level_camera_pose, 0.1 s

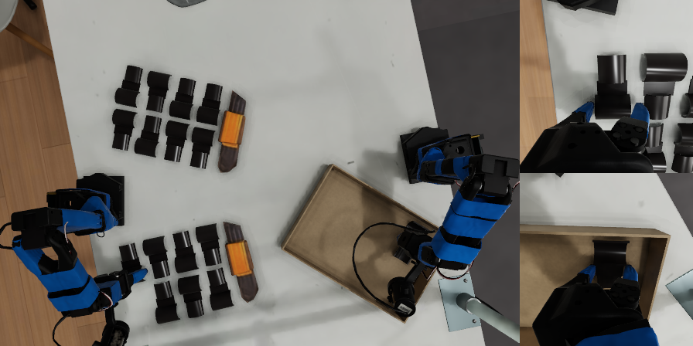R 289 693 -127, 0 100 0, 87 0 -49, 40. L -266 690 -190, 0 100 2, 98 0 21, 47. Camera 710, -1 100 2, 100 1 0
R572673218500600500587500451040 L433672202500600502598500521047

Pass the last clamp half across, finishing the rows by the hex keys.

R572671218500600503587501451018 L435668202500600499597500522047
